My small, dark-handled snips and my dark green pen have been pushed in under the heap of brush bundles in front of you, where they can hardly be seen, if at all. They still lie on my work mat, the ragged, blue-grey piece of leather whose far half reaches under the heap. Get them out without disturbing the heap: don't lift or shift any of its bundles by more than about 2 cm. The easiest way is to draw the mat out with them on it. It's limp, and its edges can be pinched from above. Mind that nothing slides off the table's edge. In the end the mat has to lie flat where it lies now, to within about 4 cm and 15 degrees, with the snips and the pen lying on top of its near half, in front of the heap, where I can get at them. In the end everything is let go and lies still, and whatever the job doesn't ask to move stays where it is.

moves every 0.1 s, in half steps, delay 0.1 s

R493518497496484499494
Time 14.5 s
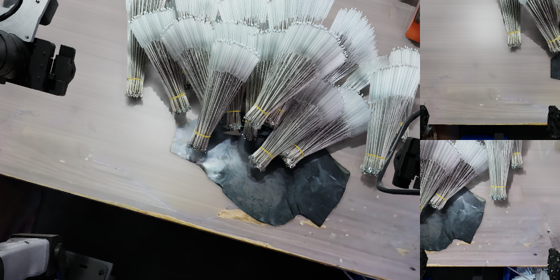C569 R588640296513588546597499475094 L444642332510590542597501476094

R487538495491470496494
R480552494487456497490
R476550495491450496493
R475544497495446495490
R473544497495444495494
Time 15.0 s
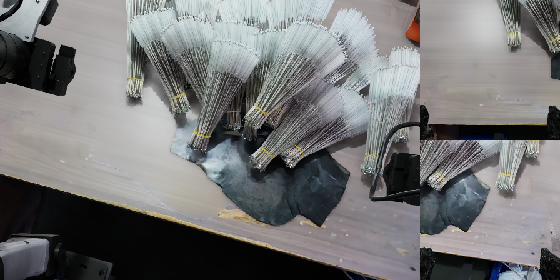C569 R586650295506592539600497493081 L444642332510590542597501476094

R473542495496442493491
R473540495496442493493
R471542496495442495490
R471542496495442495493
R467544497495440497490
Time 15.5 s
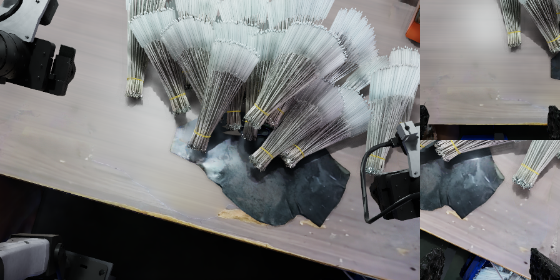C569 R583661293497595531597495525066 L444642332510590542597501476094

R467550497491440498493
R469552496491440498490
R469554496489440498494
R470558494487442499491
R470560494485442499493
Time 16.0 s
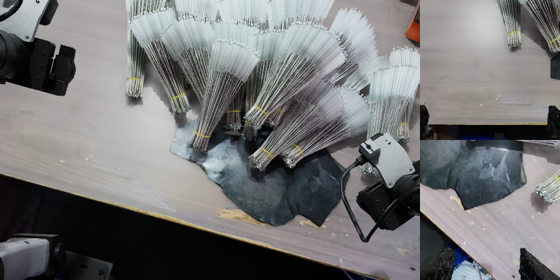C569 R578671291491597523582494556051 L444642332510590542597501476094

R472564492485446499490
R473568489485448497493
R475578487487454497493
R477578488489462496500
R484564491493474497500
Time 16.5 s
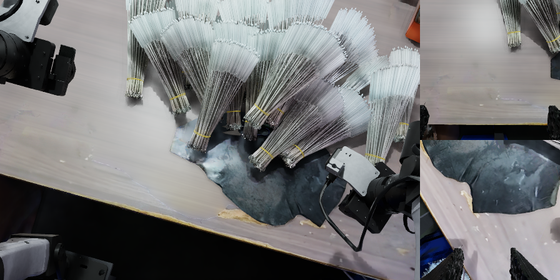C569 R573684290487598512561499579038 L444642332510590542597501476094

R489554494495484497500
R491546496498490498500
R491544494498494498500
R493538493496494499500
R493532493
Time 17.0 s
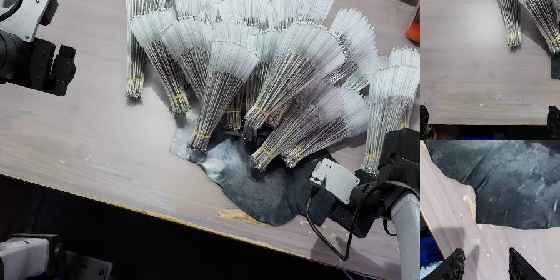C569 R571694289487599510555499584037 L444642332510590542597501476094

R492528491
R492528489
R491526488494498499500
R491526488494498499500
R491524488494498501500
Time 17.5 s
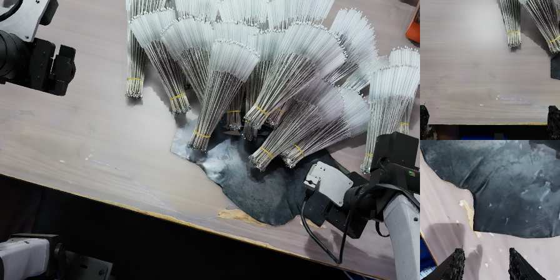C569 R570698290487599510553498585037 L444642332510590542597501476094

R493518487494500501500
R495512487492500502500
R495510487492500502500
R495508485492500502500
R495508485492500502500
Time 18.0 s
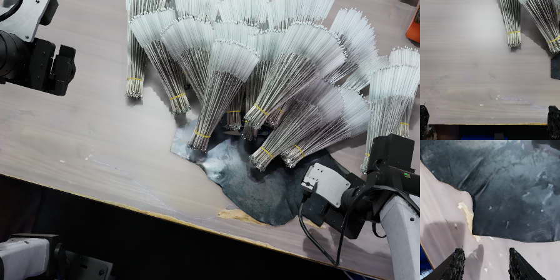C569 R570700290488599511553497585037 L444642332510590542597501476094

R493508485492500502500
R495508485492500502500
R495506487492500502500
R496502489
R496500491
R498500490
R498500490
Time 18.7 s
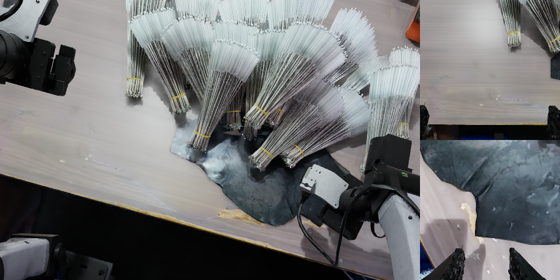C569 R569701289487599509552499585037 L444642332510590542597501476094

R498500492
R499500496
hold
hold
hold
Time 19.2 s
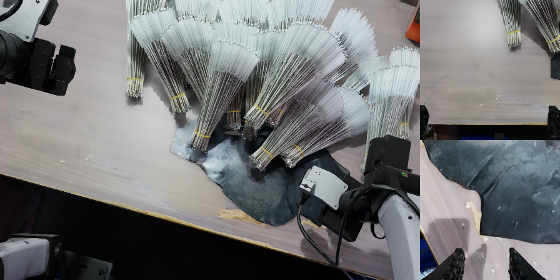C569 R569701288487599507552501585037 L444642332510590542597501476094

hold
R500516500
R500532498
R500546498
R502548510506502499500
R504540522512502498500
R506534527513502495500
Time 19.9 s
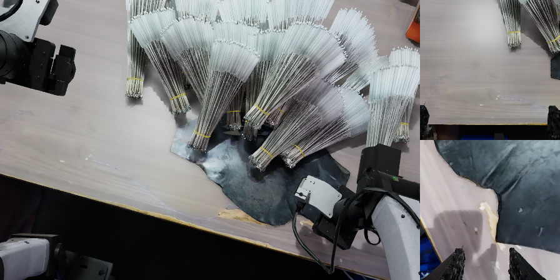C569 R568708284485599502553506585037 L444642332510590542597501476094

R506522527513500495500
R506520527514500497500
R507518525512500498500
R507518523512500498500
R506518521510500498500
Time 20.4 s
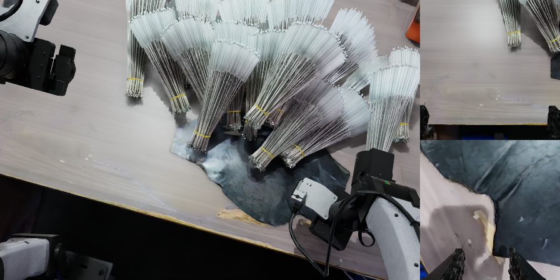C569 R568713284486599503553505584037 L444642332510590542597501476094

R504518522512500498500
R504520522510500498500
R504514522510500498495
R504508522510500498495
R504508520510500498495
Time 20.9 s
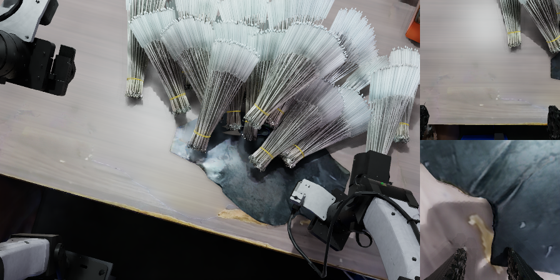C569 R568715285487599504553504584033 L444642332510590542597501476094

R504508518508500498495
R502508518508500500495
R501506516508500500495
R501506514506500501495
R498506511506500501495
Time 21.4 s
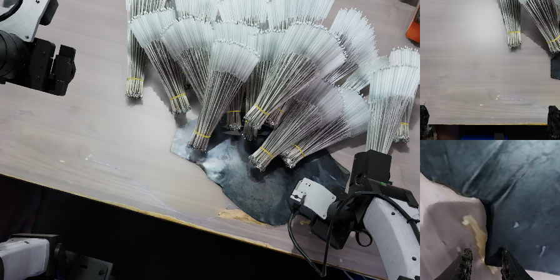C569 R569715286488599505554502584024 L444642332510590542597501476094

R498506509504500501495
R497506507504498501495
R497506505503498504495
R495506503503498504495
R494506501503498504495
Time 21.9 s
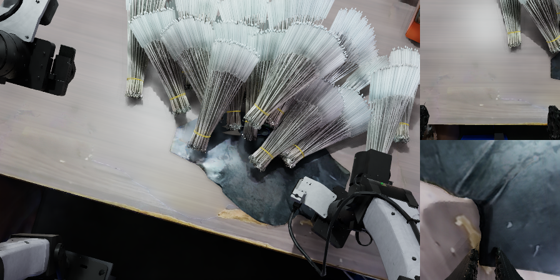C569 R570715287489599507554500584015 L444642332510590542597501476094

R494506501501498504495
R492506500501498504495
R492506500501498504495
R494506501501498504495
R495506503503498504495
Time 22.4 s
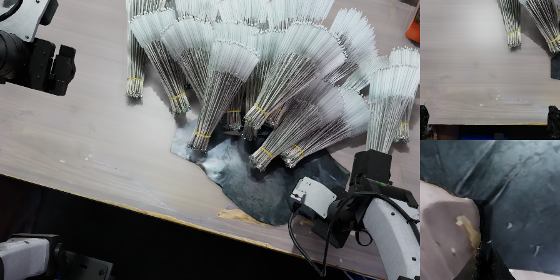C569 R569715287489599506554501584009 L444642332510590542597501476094

R495506503503498504495
R495506503503498504495
R495506503503498504508
R495506503
R495506503
R495506503
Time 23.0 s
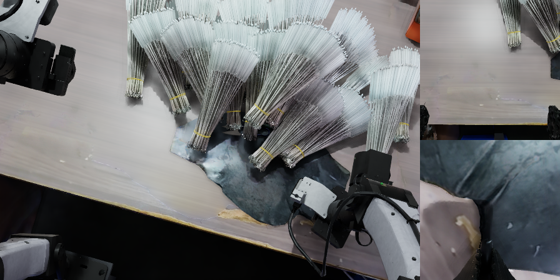C569 R569715287489599506554501584009 L444642332510590542597501476094

R495506503
R495506503
R495506503
R495506503
R495506503
R495506503
R495506503
R495506503
R495506503
R496498503503498504490 L527512494500516500500
R496492501 L554526487498530502500
R496492501 L552524487498530502500
R498486502 L560520485502536502491
R500480502 L564516485506540501491
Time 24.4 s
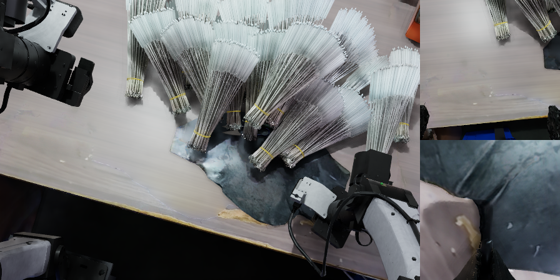C569 R569715287489599506554501584009 L451647331513592537594500465092

R498478502 L556512484506534501495
R487478488 L562514485506538499500
R478478474 L569516486508540498500
R480480472 L560512485506536499500
R474480463 L566514482505540497491
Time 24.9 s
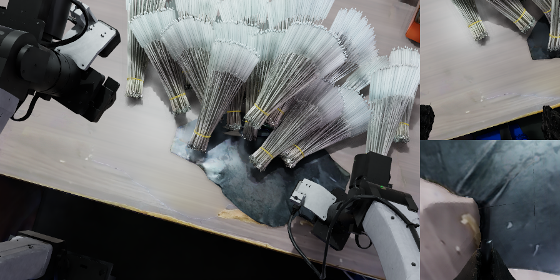C569 R569715285489599507554500584009 L462653328519593532583502445086

R469482459 L568516484505542497491
R471484461 L558516486504536497495
R471484457 L566518482502540498495
R468484454497498505493 L571522485502542498495
R471484457497498505493 L562524485500536498500
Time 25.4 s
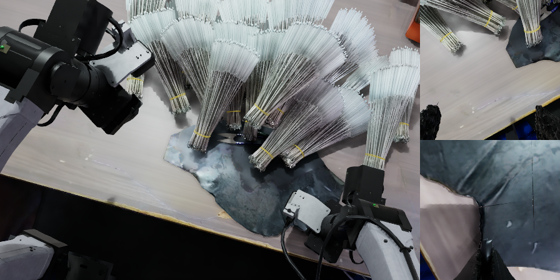C569 R565715280489599510553498585009 L473656326525592529569504428074

R470484453495498505493 L569532486498538498500
R469486447495498505493 L573534487498542498500
R471488451495498503493 L563528487498536498500
R470488445493498504493 L568532484498540498491
R469490439493498504493 L572532483498542498491
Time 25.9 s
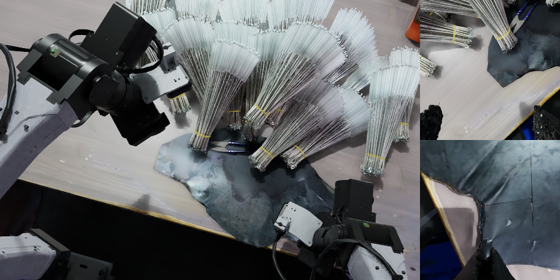C569 R561714275489599511552496585009 L485662323529593522551504414071

R474490444493498504493 L564526483498538498495
R475490440491498504493 L568532482496540499495
R473492438490498502493 L570532481496544499500
R476492444490498502493 L561526481498538498500
R485492458492500502493 L568526482498540498500
